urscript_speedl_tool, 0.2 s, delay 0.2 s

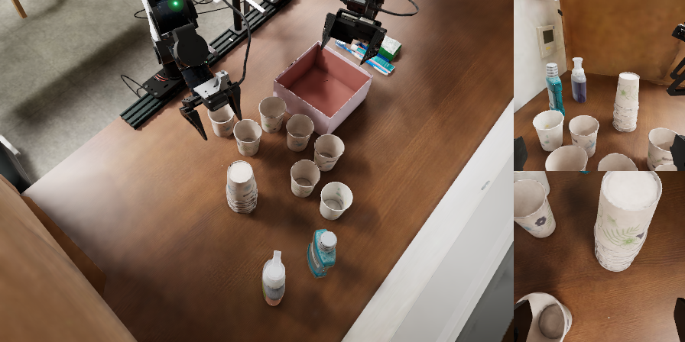R -77 690 467, 39 73 -57, -81 -2 -58, 86. L 191 620 616, -46 1 -89, -89 -2 46, 91. Camera 871, 0 89 46, 100 0 0

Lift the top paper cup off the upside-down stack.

speedl(in_tool([0.044, 0.029, 0.024, -0.03, 0.16, 0.04]), a=5) # right
rq_move(24) # right
speedl(in_tool([0.000, 0.000, 0.000, 0.00, 0.00, 0.00]), a=5) # left
rq_move(9) # left
